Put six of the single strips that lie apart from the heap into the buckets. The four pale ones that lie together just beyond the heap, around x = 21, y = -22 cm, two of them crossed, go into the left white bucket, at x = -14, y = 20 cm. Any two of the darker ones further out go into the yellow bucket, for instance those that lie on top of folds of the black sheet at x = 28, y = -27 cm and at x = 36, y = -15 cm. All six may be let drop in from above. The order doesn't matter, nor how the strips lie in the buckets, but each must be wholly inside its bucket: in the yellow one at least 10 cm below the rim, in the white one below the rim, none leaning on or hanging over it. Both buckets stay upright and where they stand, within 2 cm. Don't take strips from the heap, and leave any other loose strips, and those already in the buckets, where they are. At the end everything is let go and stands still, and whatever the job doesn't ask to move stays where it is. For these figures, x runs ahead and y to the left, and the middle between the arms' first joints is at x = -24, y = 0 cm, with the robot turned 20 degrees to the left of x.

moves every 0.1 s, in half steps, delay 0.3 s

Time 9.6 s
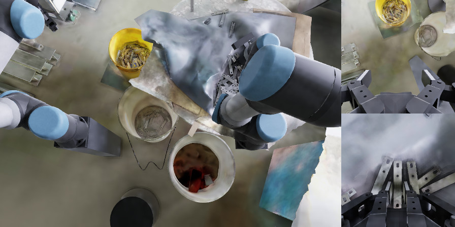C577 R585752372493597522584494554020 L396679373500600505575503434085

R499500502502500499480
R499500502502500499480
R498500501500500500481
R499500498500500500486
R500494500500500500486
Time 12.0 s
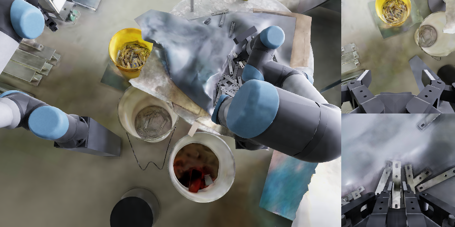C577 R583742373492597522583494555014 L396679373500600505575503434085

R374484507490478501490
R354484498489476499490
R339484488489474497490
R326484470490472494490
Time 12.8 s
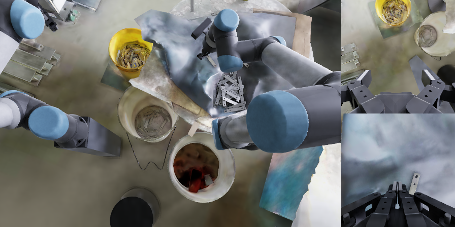C577 R538736372489599508565501576001 L396679373500600505575503434085

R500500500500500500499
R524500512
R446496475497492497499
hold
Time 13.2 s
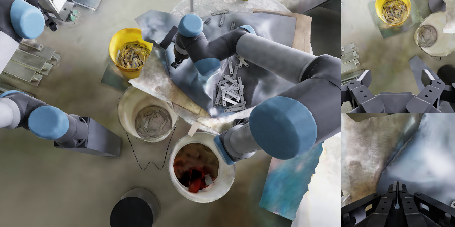C577 R519735365491600504557502582001 L396679373500600505575503434085

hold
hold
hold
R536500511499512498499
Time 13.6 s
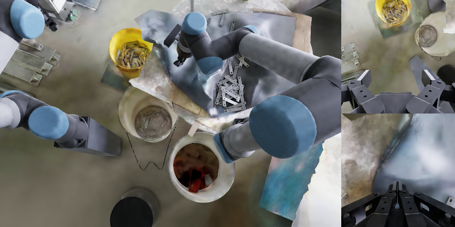C577 R517735364492600503557502582001 L396679373500600505575503434085

R613498525495544491499
R680496530492570486499
R668498517490568486499
R592500504494536493499
R527500499498510499499
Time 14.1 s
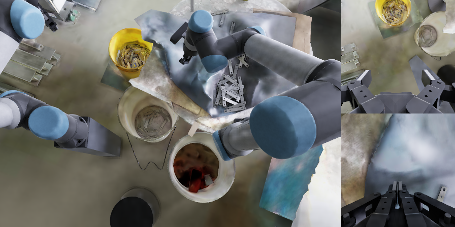C577 R528735367495600503569501573001 L396679373500600505575503434085

hold
hold
hold
hold
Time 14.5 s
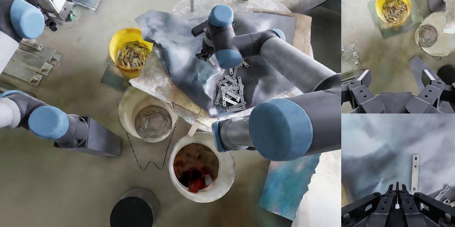C577 R545734368500600500583500556001 L396679373500600505575503434085

R507508504499502498519
R511514509498502499519
R514516513498502499519
R514512513496502499508
R512512513
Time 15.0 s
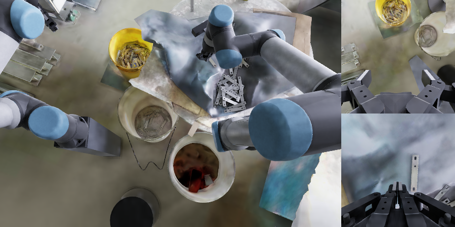C577 R545735369500600499583500555007 L396679373500600505575503434085

R512512513497500497500
R509510512
R509508510
R509508510498502499500
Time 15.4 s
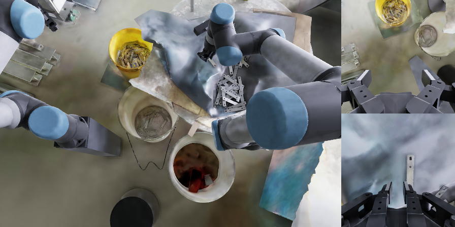C577 R548737371501600497584501554020 L396679373500600505575503434085

R509508510
R508508508
R506506507
R506506507
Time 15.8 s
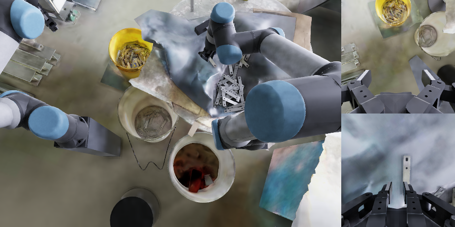C577 R549739372502600496584500554020 L396679373500600505575503434085

R506506507498500499500
R506506507
R503506505
R503504505
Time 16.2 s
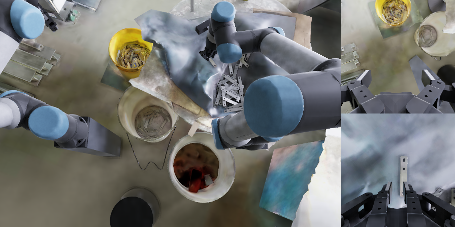C577 R550740373503600495584500554020 L396679373500600505575503434085

R503504505
R505504505
R503504505
R503504505499500498500
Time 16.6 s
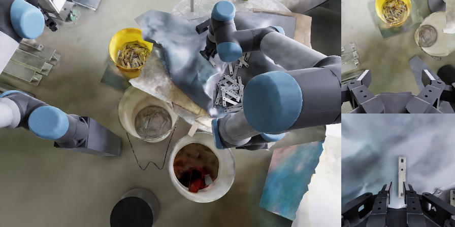C577 R551741374503600494584500554020 L396679373500600505575503434085

R503504505
R503504505
R503504503
R503504505498502501500
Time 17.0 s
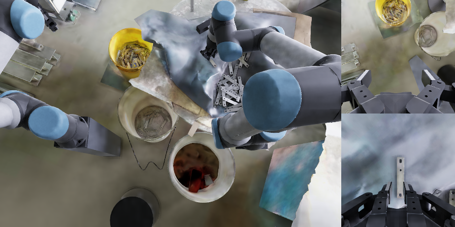C577 R552741375504600494584500554020 L396679373500600505575503434085

R503504505
R503504505
R502502501
R501502502
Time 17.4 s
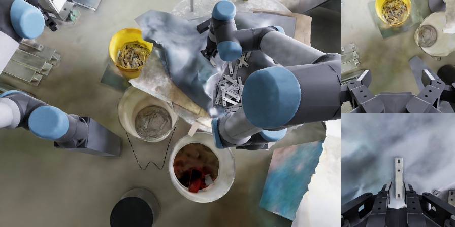C577 R552742375504600494585500553020 L396679373500600505575503434085

hold
hold
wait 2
R500504500
R500510500501498498500
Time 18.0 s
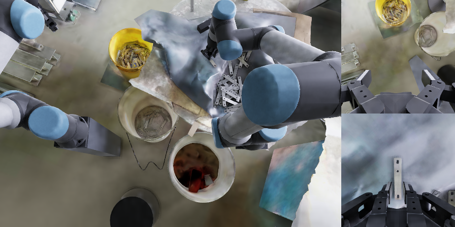C577 R553742375504600493585501553020 L396679373500600505575503434085

R502514499
R501514498
R501512498
R499510498
R499510498
R499510496502500499500
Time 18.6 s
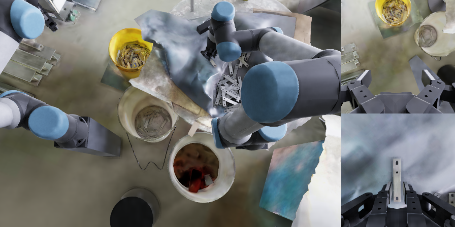C577 R553744376505600494584499554020 L396679373500600505575503434085

R501510496
R501506496
R501506498
R499506498
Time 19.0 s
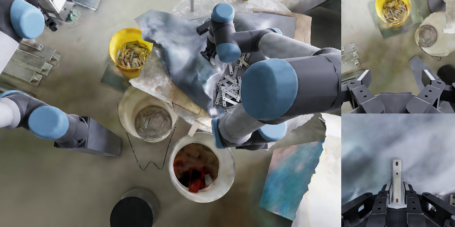C577 R553746376505600495584499554020 L396679373500600505575503434085

R499508498
R501506496
R501508496
R501508496
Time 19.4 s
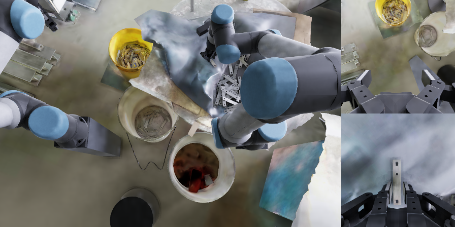C577 R553747376505600495584499554020 L396679373500600505575503434085

R499508498
R499506498
R501506498
R501506498
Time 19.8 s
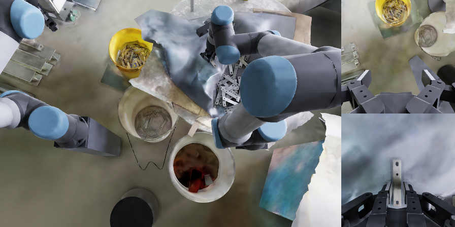C577 R553748375505600495584499554020 L396679373500600505575503434085

R501506498
R499504498
hold
hold
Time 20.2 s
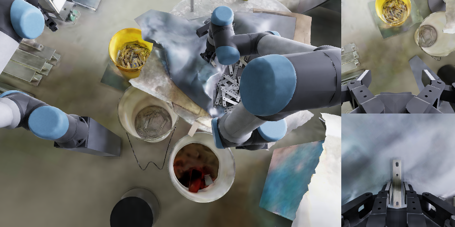C577 R553748375505600495584499554020 L396679373500600505575503434085

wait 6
R500500500500500500480
R500500500500500500480
R500500500500500500481
R500500500500500500493
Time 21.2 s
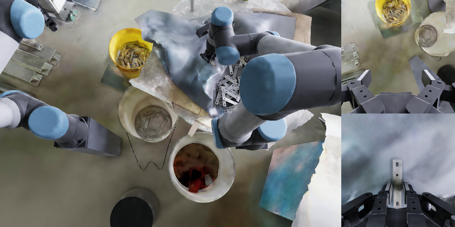C577 R553749375505600495584499554020 L396679373500600505575503434085

R499494498500500500494
R499490498500500500494
R499480498500500500494
R500474500
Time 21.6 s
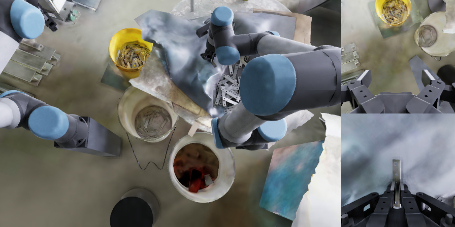C577 R553749375505600495584498554006 L396679373500600505575503434085

R501466502
R499464502
R499474502
R499474504
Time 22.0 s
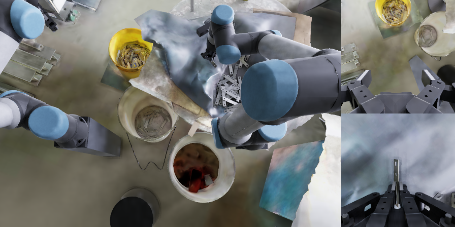C577 R553746375505600495584499554003 L396679373500600505575503434085

R501470504
R501474504
R501486504
R501496504
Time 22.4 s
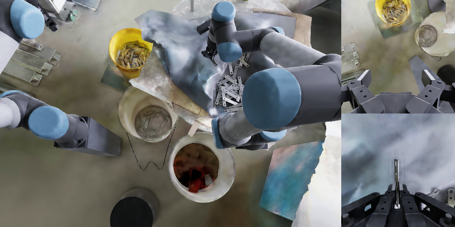C577 R553741374505600494584499554003 L396679373500600505575503434085

R501496504
R501496504
R501496504
hold
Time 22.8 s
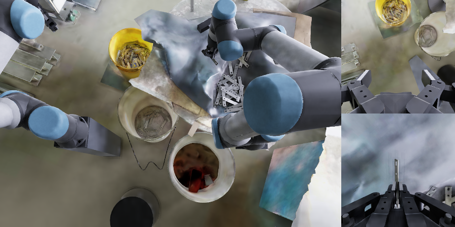C577 R553739375505600495584498554003 L396679373500600505575503434085

hold
hold
hold
hold
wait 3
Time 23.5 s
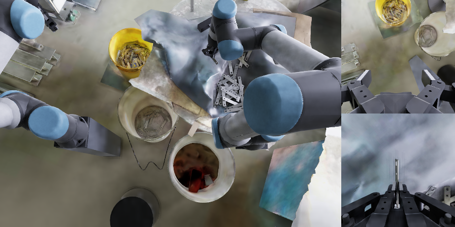C577 R553739375505600495584498554002 L396679373500600505575503434085

hold
hold
R500504500500500500519
R498506501500500500519
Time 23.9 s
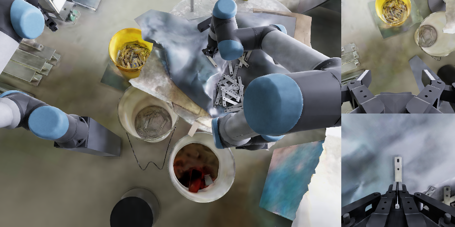C577 R553739375505600495584498554001 L396679373500600505575503434085

R498508501500500500519
R498508499498500501508
R499508498
R499508498
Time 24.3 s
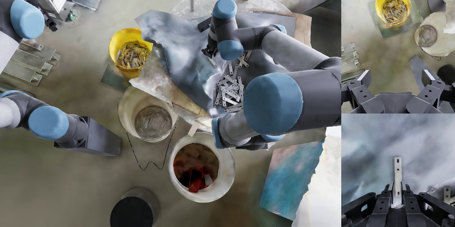C577 R553739375505600495584498554016 L396679373500600505575503434085

R500508500
R498510499
R498510499
R498510499
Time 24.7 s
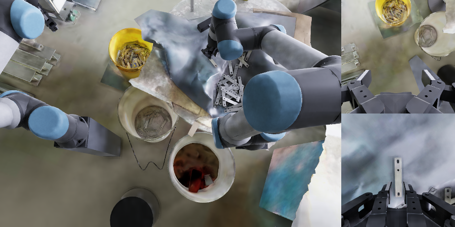C577 R553740375505600495584499554020 L396679373500600505575503434085

R498510499
R499510496
R499510496
R499508496
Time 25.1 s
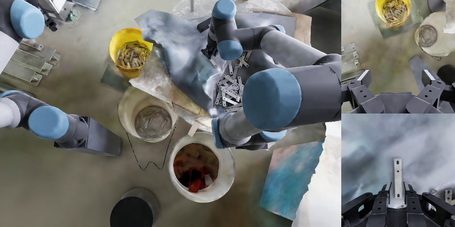C577 R553741376505600495584499554020 L396679373500600505575503434085

R498506499
R497504497
R497504497
R499504496
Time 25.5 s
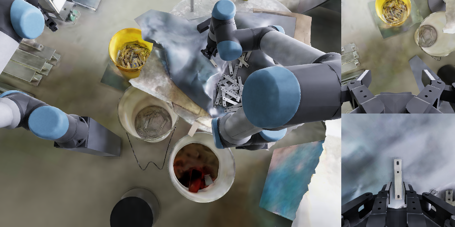C577 R553741376505600495584499554020 L396679373500600505575503434085

R499504496
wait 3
R500506500501500502500
R502510499499500504500
R504514499500498506500
R506514498498498507500
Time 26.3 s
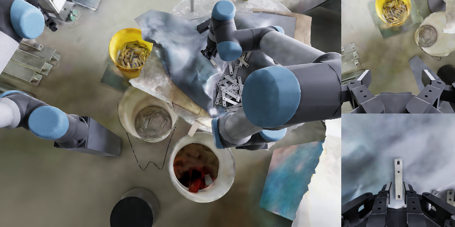C577 R553742375505600494584499554020 L396679373500600505575503434085

R504512499
R504510501
R504508501499500502500
R504510501
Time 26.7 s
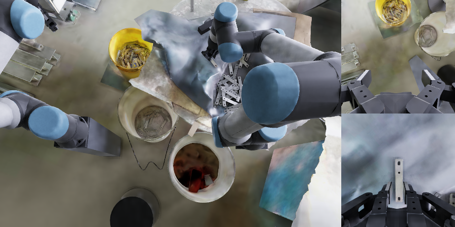C577 R553744375501600494584502554020 L396679373500600505575503434085

R504508499499500504500
R504508499
R504504499
R502504501
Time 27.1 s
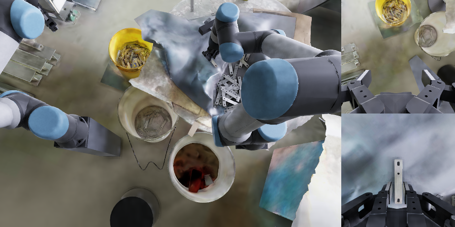C577 R553746375500600493584504555020 L396679373500600505575503434085

R502504501
R502506499
R502506499
R502506499
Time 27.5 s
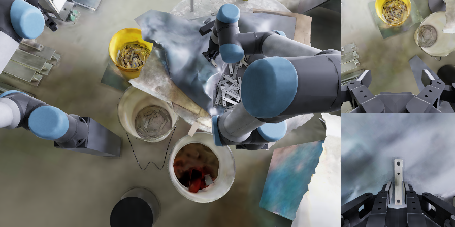C577 R554747375499600493584505555020 L396679373500600505575503434085

R502506501
R502506499
R502506499
R502506499
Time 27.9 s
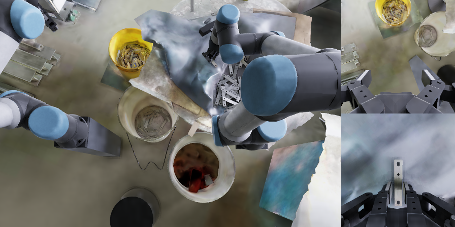C577 R554748375499600493584505555020 L396679373500600505575503434085

R502506499
R502504499
hold
hold
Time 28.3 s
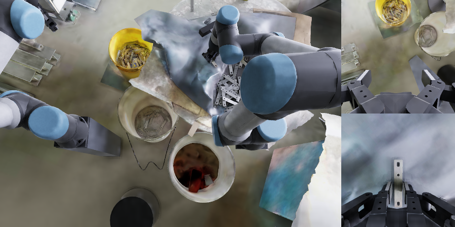C577 R554749375499600493584505555020 L396679373500600505575503434085

hold
hold
R502504499
hold
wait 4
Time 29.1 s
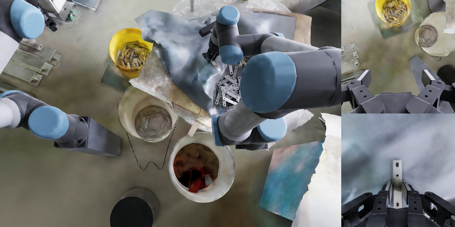C577 R554749375499600494584505554020 L396679373500600505575503434085

R499500498498500501480
R499500498498500501480
R499500498498500501480
R499498496500500500487
R499496496500500500487
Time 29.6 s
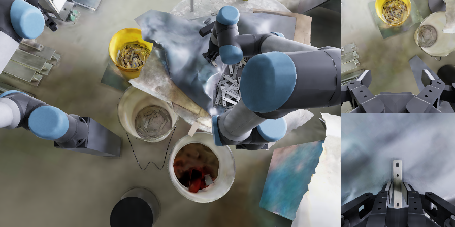C577 R554749375499600493584505554016 L396679373500600505575503434085

R500500500500500500487
R500500500
hold
R499496498
